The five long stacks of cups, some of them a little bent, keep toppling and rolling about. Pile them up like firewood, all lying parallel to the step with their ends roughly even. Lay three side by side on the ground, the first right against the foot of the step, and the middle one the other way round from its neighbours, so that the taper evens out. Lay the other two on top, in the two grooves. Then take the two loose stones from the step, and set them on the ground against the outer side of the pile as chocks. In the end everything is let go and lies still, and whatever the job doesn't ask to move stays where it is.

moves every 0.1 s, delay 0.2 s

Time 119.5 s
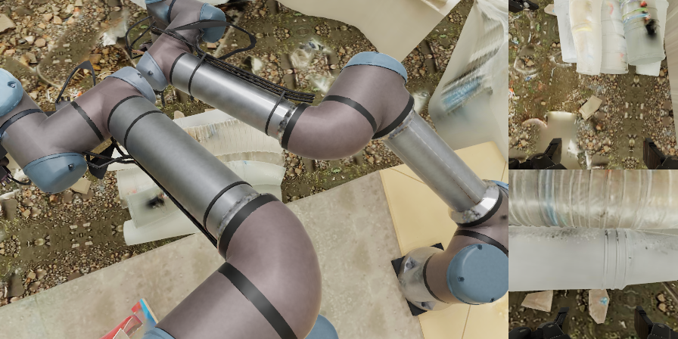C572 R499790378514588454404500471087 L435742321499600500525500403087

R537412517
R543408517
R543409516
R543411515
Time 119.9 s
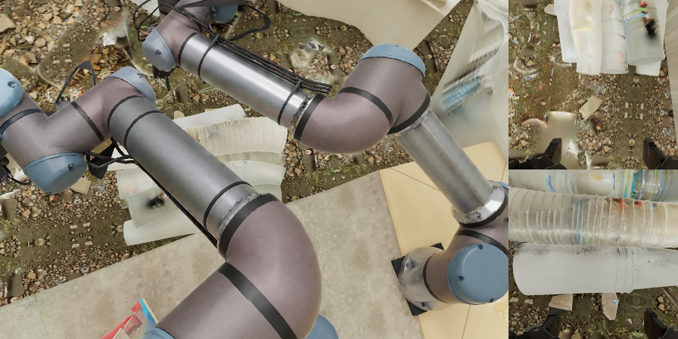C572 R507771382514588454404500471087 L435742321499600500525500403087

R538421513
R534430511
R526444509
R520455507
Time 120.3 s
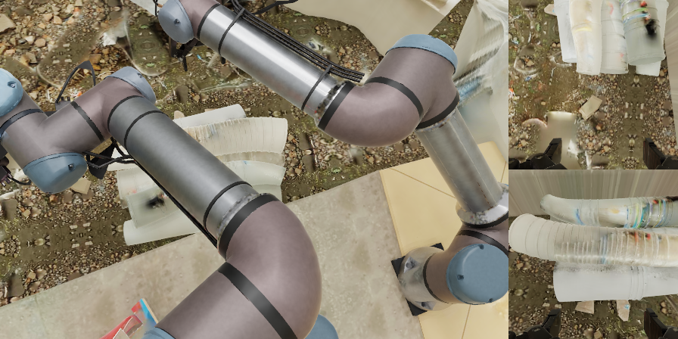C572 R516752386514588454404500471087 L435742321499600500525500403087

R513469505
R508479503
R504487502
R502491501
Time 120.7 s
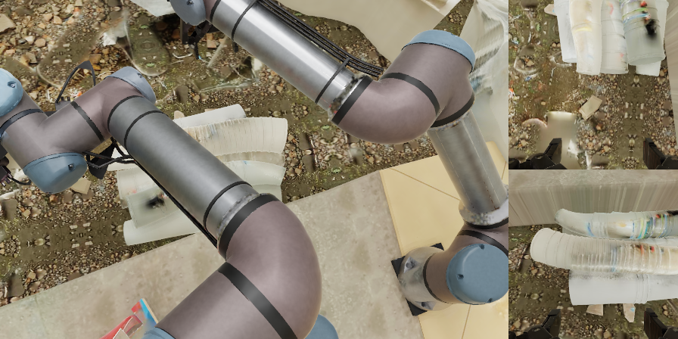C572 R520745387514588454404500471087 L435742321499600500525500403087

R501494501
R500495501
R500497500
hold
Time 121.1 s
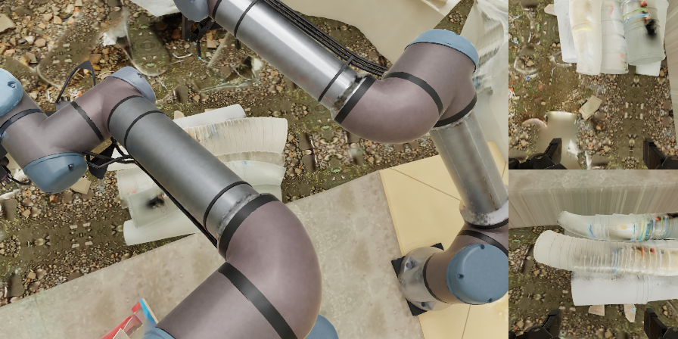C572 R520743387514588455404500471087 L435742321499600500525500403087

hold
hold
hold
hold
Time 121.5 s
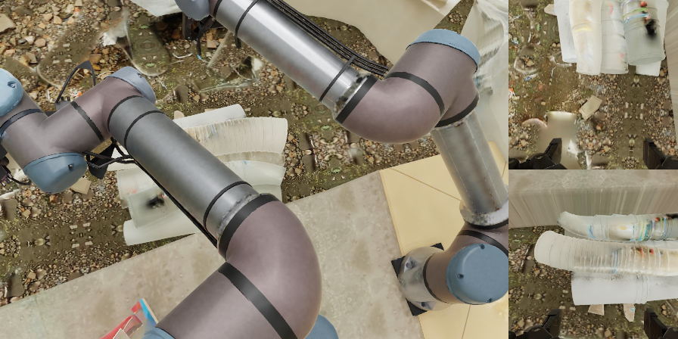C572 R520742387514588455404500471087 L435742321499600500525500403087

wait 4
R508500503 L508502503
R516500506 L517504506
R532500511 L535508513500501500500
R547498517 L550511518500502501500
R564498523 L567516524
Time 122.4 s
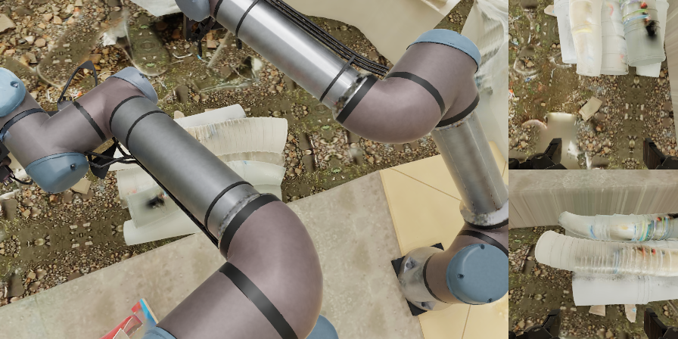C572 R524743388514588455404500471087 L439743322499600500525500403087

R577498527 L581519529500503502500
R583499529 L590521532500503502500
R585499529 L596522534499503502500
R577499526 L598523534499503502500
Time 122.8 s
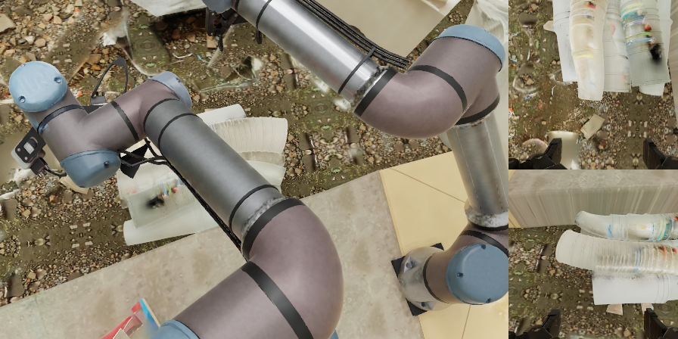C572 R540743394514588455404500471087 L457747329498600500523500403087

R569499524 L600523534499503502500
R555498519 L597523533500503502500
R543498515 L594522532500503502500
R529498510 L583519528500503502500
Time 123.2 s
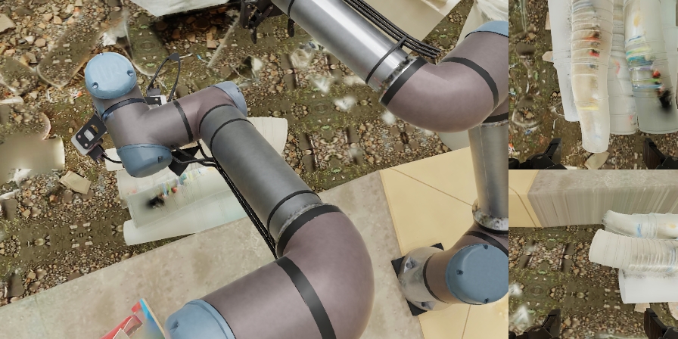C572 R556743399514588454404500471087 L478752336497600499521500402087

R518498506 L574517525500502502500
R510499504 L558513520
R505499502 L545510515
R502499501 L530507510
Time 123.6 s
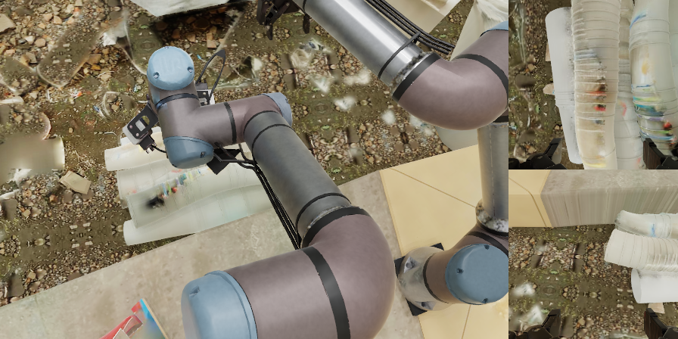C572 R562743401514588454404500471087 L497757343495600499519500402087

L518504506
L510502503
L505501501
L502501500
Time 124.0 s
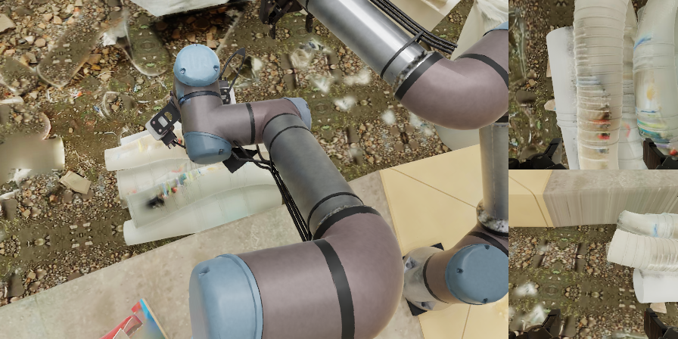C572 R563743402514588455404500471087 L504758346495600499518500402087

hold
hold
hold
hold
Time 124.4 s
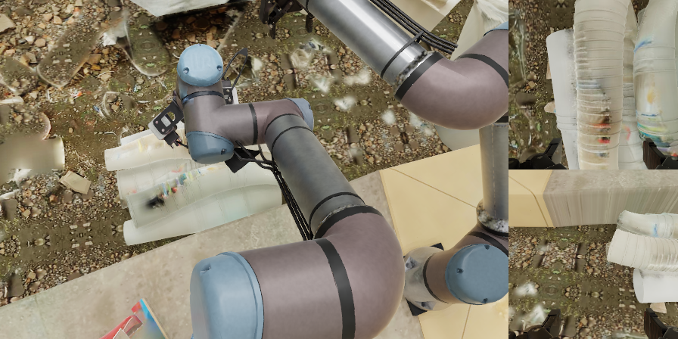C572 R563743402514588455404500471087 L505759346495600499518500402087

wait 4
L499507500
L499515500
L498529499
L497542499
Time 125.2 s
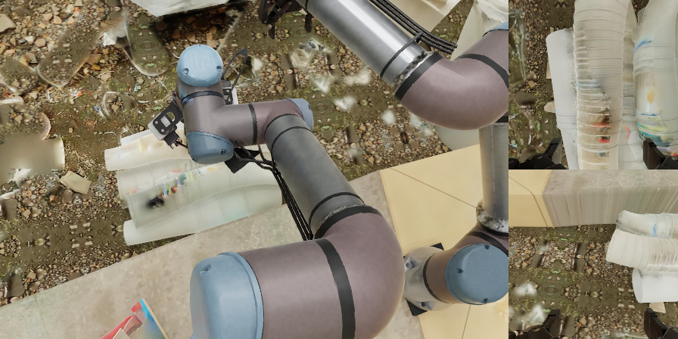C572 R563742402514588455404500471087 L505760346495600499518500402087

L497547498
L497549498
L497546498
L498543499
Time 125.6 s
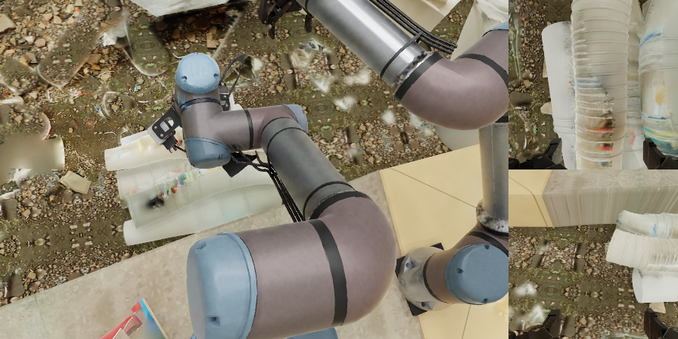C572 R563743402514588455404500471087 L504770345495600499518500402087

L498540499
L498537499
L499533499
L499529499
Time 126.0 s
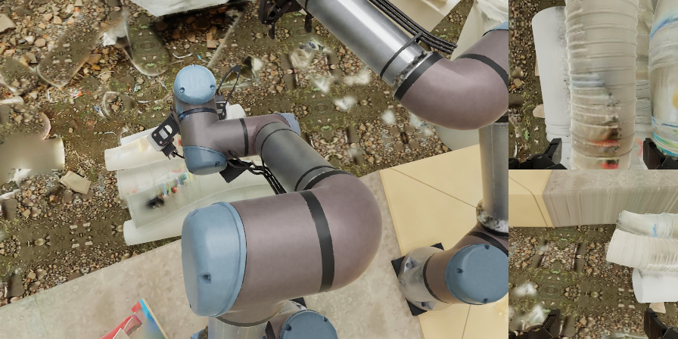C572 R563743402514588455404500471087 L503779345495600499518500402087

L500521499
L500514499
L500508499
L500504500
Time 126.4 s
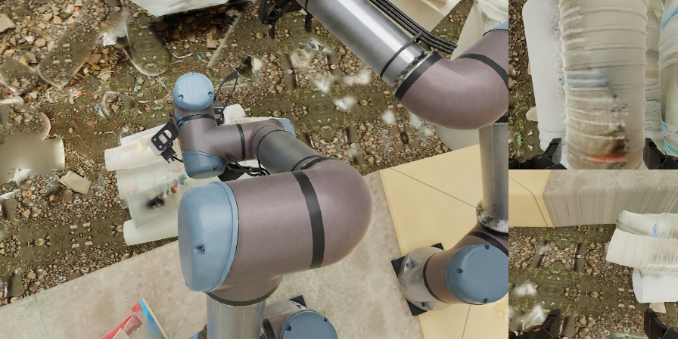C572 R563743402514588455404500471087 L503785345495600499518500402087

L500502500
hold
hold
hold
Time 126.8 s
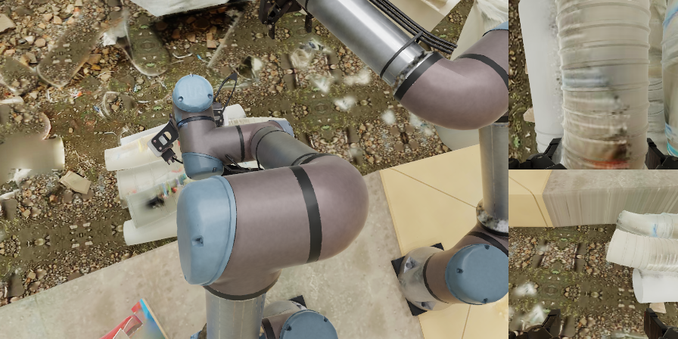C572 R563743402514588455404500471087 L503786345495600499518500402087

hold
L500499500500500500460
L500499501500500500460
L500498501500500500460
hold
